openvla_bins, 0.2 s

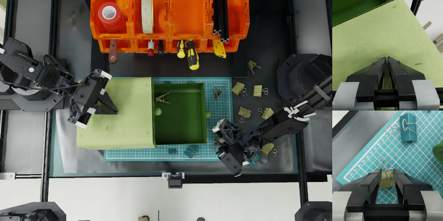R 175 116 954, -46 27 85, -66 -74 -12, 15. L -142 2 783, 68 41 61, -40 90 -17, 0. Camera 1008, 0 -18 -98

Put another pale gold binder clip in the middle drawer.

130 108 92 136 136 154 0 128 128 128 128 128 128 0
